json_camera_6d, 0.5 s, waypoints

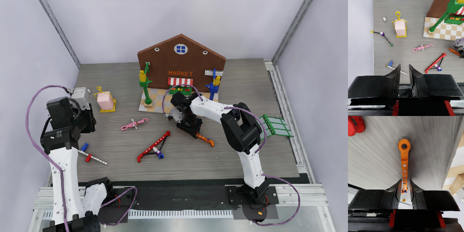R 104 88 1046, 2 51 86, 48 -76 44, 22. L -321 20 838, 1 -33 94, 100 -2 -2, 22. Camera 966, -2 -50 -87
{"right": {"position": [0.104, 0.088, 1.046], "rotation": [-0.876, -0.405, 0.261, 0.481, -0.757, 0.441], "gripper": 0.022}, "left": {"position": [-0.321, 0.020, 0.838], "rotation": [-0.027, -0.945, -0.327, 1.000, -0.022, -0.019], "gripper": 0.022}}

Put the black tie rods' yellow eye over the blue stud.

{"right": {"position": [0.111, 0.067, 1.002], "rotation": [-0.867, -0.462, 0.188, 0.493, -0.738, 0.462], "gripper": 0.051}, "left": {"position": [-0.322, 0.020, 0.838], "rotation": [-0.032, -0.943, -0.331, 0.999, -0.025, -0.024], "gripper": 0.023}}
